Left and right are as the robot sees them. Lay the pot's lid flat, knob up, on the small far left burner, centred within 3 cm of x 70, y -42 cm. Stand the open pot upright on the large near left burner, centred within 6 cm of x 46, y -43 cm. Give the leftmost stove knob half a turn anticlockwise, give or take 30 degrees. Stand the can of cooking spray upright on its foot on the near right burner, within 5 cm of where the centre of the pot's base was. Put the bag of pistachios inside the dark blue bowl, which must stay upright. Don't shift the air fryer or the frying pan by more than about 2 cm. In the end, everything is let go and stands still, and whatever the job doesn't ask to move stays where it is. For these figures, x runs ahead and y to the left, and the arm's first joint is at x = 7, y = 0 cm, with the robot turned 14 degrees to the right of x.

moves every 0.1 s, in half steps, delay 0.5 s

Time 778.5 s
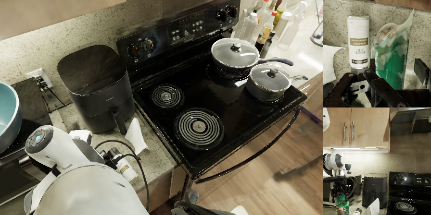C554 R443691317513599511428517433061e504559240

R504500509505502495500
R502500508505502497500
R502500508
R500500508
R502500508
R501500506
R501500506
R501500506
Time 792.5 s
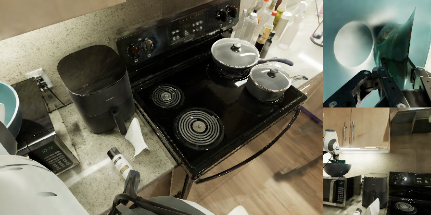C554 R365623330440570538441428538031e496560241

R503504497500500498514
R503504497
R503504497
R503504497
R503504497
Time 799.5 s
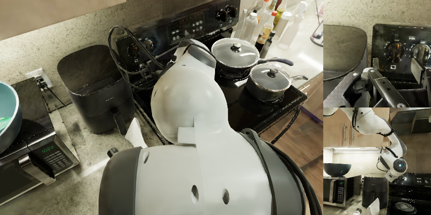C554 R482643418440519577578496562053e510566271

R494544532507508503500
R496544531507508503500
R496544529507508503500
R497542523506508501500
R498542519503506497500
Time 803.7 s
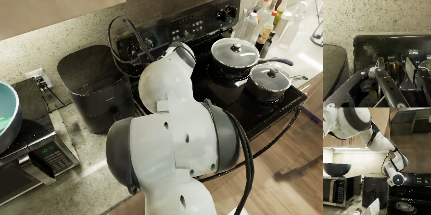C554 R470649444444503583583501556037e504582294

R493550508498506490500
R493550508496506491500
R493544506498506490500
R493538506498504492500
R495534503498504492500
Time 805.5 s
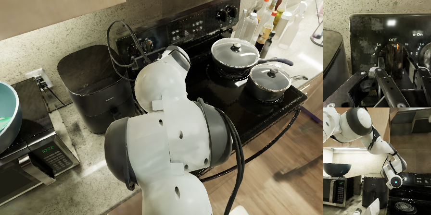C554 R469657445446507584584501554035e502585296

R494530501499502494481
R494530501499502494490
R494530501499502494490
R494530501499502494490
R494530501499502494490
R494530501508498480490
R494530501516494468490
R496528501522490459490
R494528501525486452490
R494526501528482449490
R494526501528482449490
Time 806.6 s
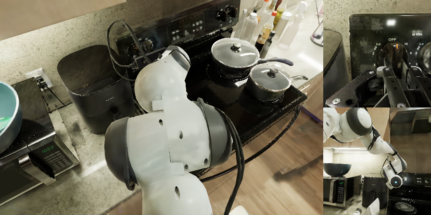C554 R469657445446507584584499554019e502585296

R494526501530480449490
R492524502530480449490
R492524502530480449490
R492524502528480449490
R492522502528480449490
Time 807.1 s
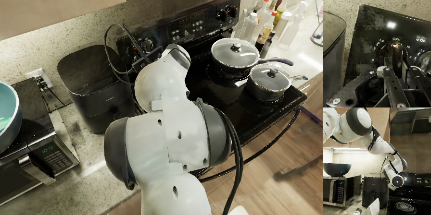C554 R469657445444508582579474556019e502586296

R490522500528480449490
R490522500530480449490
R490522500530480449490
R490522500530480449490
R490522500528478449490
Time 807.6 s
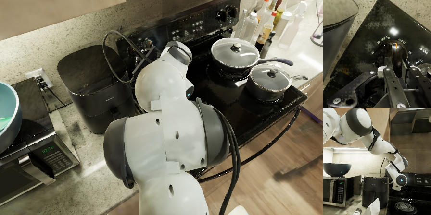C554 R470657446439511578559440555018e501586297

R490522500528478449490
R489522498528478449490
R489520498530480449490
R489520498530480449490
R489520498530480447490
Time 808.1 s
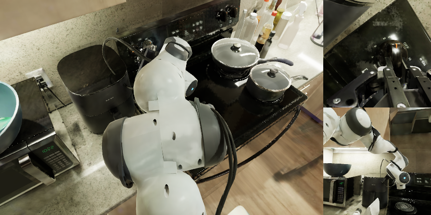C554 R471656446436516575533418546018e501587297

R489520498530480447490
R489520498528480447490
R489520496528480447490
R489520496527482445490
R489520496527482445490
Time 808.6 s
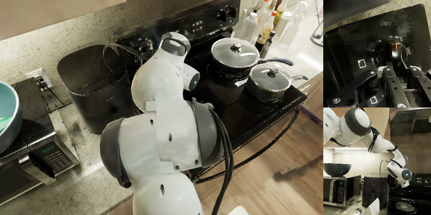C554 R471655446434521572504405531018e500587297

R489520496529482445490
R489520496529482445490
R489520496529484445490
R489520496529484445490
R489520496529484445490
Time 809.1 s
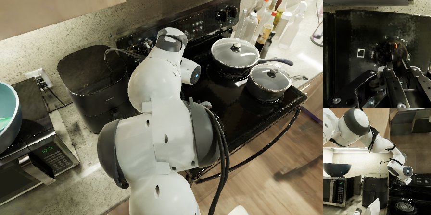C554 R470654447433527570475404513018e498587297

R489520496529484445490
R489522496529484443490
R489522496529484443490
R489522496529484443490
R491522496527484445490
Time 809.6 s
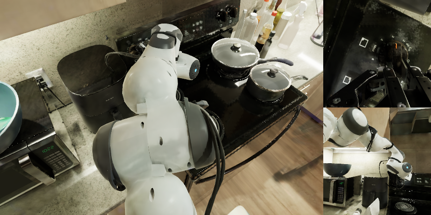C554 R470654447435533569448415492018e496586296

R491522496529484445490
R491522496529484445490
R491522496529484443490
R491520496529484443490
R491520496529484443490
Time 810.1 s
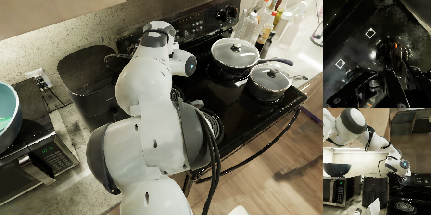C554 R469653446440538570428436472018e494586294

R493520495529484445490
R493520495529484445490
R493520495529484445490
R495520497522488459490
R495520497513492473490
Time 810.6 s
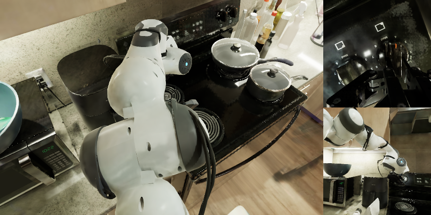C554 R469653446445542572417466456018e492585293

R495520497506496482490
R495520497505496487490
R495520497504498489490
R498520498504498489490
R498520498502498491490
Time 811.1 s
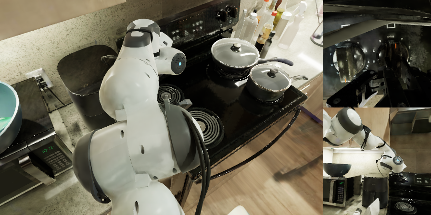C554 R468653446450544575415492447018e490585292

R498520498502498491490
R498520498502498491526
R498520498502498491526
R498520498502498491526
R496518499502498491517
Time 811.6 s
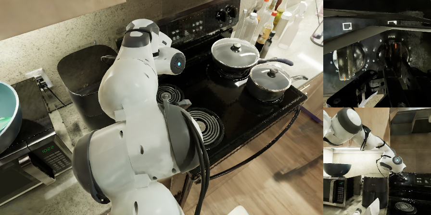C554 R468653446450544575416495446018e490585292

R498512498503498493507
R498506498
hold
hold
hold
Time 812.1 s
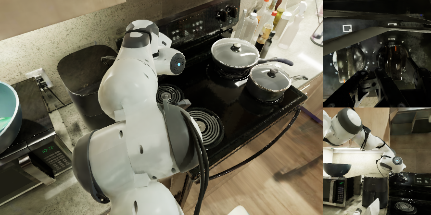C554 R468654446450545574416496446041e490585292

hold
hold
hold
R510490488
R517480474
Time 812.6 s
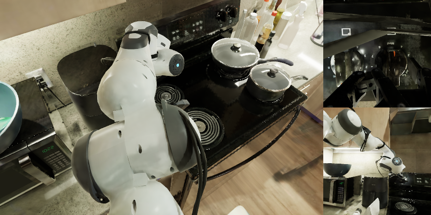C554 R467655445450545574416498445044e489586292

R526468458
R530458440
R534448427
R534444417
R521458428
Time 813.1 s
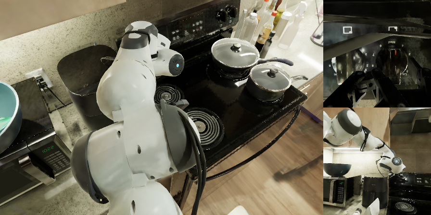C554 R468655446451545575416500446044e489584291

R510476443
R501490455496496499500
R497500466495496497500
R494502473495496497500
R495498477498494498500
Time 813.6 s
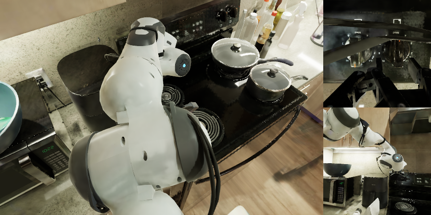C554 R475647440453543577415500447044e492579287

R497496478498494498500
R499494478
R499494478
R499494478
R499494478
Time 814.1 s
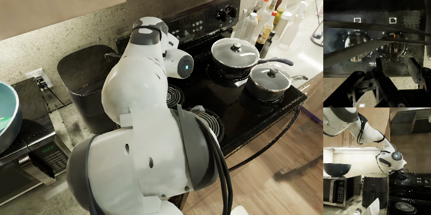C554 R475647437453544576415499448044e493576284

R500492480
R498492480
R497492484
R496496489
R494498491
R492500491
R492498491
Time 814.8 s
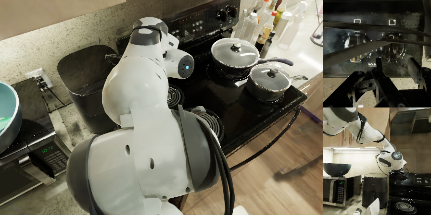C554 R475646436452545576415501447044e494576283

R492498493
R492498493
R492498493
R492498493
R492498493
R492498493
R495496495
R499498496
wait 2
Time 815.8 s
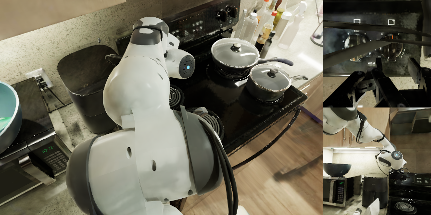C554 R475646435452545576416501446044e494575282

hold
hold
hold
R505500503498502502500e502500502
R520502506496504501500e505502505
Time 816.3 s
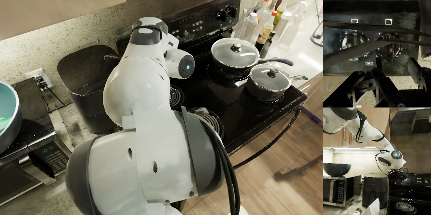C554 R475646434452545575416500446044e495574282

R541506512492508500500e508504509
R569512518488512501500e514506516
R597514524484518499500e521510520
R623518529481522498500e526514527
R646522534479528498500e529518533
R666522538477534499500e533522538
R682524541477540497500e538526543
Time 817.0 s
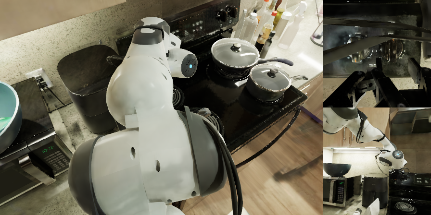C554 R478647434452547575415499447044e496574282

R699528542476544495500e541532547
R713530541476550495500e545536550
R724530534478554494500e550540551
R731528529480558494500e554542550
R734524522484558493500e557542549
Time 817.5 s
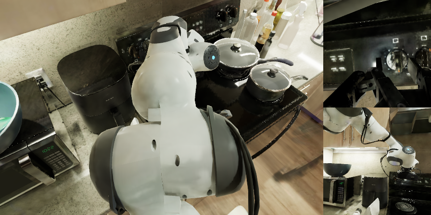C554 R504650436463558573409493458044e503575284

R732520514486560493500e561544544
R728516507491558494500e564544542
R721514500492558493500e565544537
R712512496497556495500e564544533
R697510493499554494500e564544529
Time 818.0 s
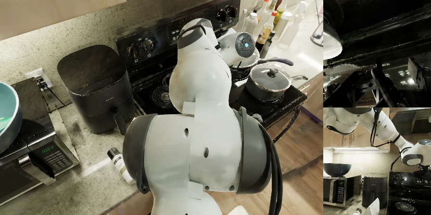C554 R546654435485571569401492487044e513577289

R680508492503548493500e559542526
R660506493505544493500e554540525
R638506495507538494500e548538523
R615506500507532494500e541536520
R589506506507526494500e533534520
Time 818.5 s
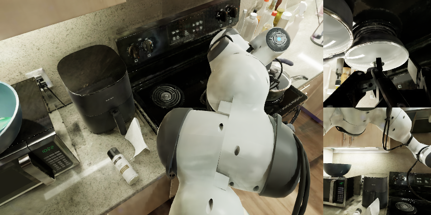C554 R588656429511578561403496522044e525580291

R561506516507518496500e525530519
R534506525507512496500e515528521
R519504531507508496500
R511504532507506496500
R511506530507504496500
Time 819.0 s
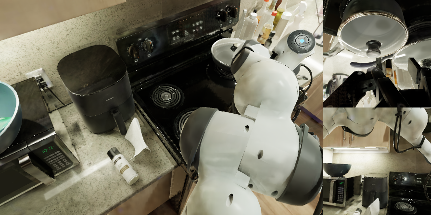C554 R616656420527579555410500545044e534583291

R513506530507504496500
R512508528505504497500
R514508528505504497500
R514508528505504497500
R514508528505504497500
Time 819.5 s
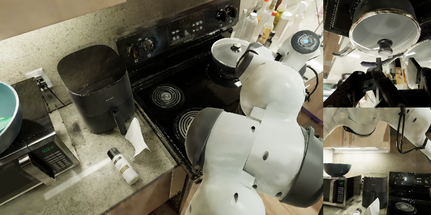C554 R620656419530579554413500549044e536584291

R514508528505504497500
R514506528505504497500
R513506524505504497500
R510506518
R507502513
R506500509
R504498507
R504498507
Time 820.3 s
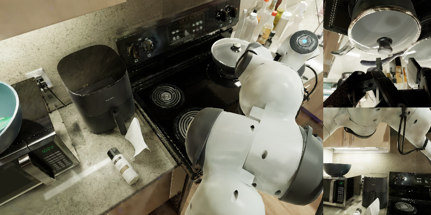C554 R621657421531578554413500549044e537585292

R504500507
R503500505
R503500505
R503500505
R503500505
R503500505
R503500505
R503502505
R501500504
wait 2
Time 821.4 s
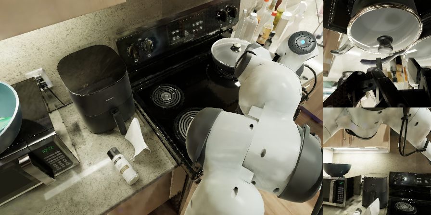C554 R621657422532577555413500550044e537586293

hold
R511518514500500500530
R520536526498500500530
R531556540498502500527
R537570551498502502517
R538572555498500502508
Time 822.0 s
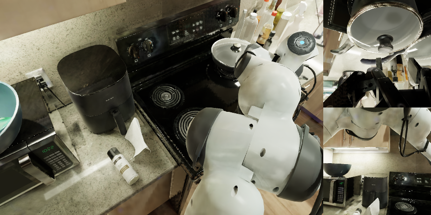C554 R622657423532577555414500550044e537588294

R536564554
R529552549
R518532537
R513522532497498505500
R508518527497498507500
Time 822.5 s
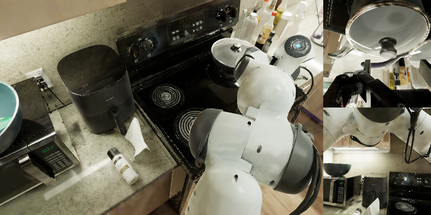C554 R626666428534577555414501551075e540595299

R507518523497498507500
R506518519
R506518517
R503518516
R501518516
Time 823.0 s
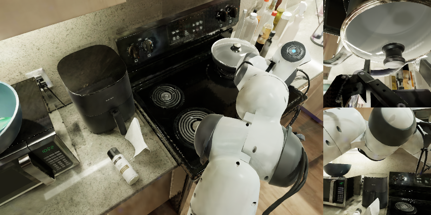C554 R630673434534576555414502551075e544606304

R501518516
R499514513
R495510507
R495506503
R492502502
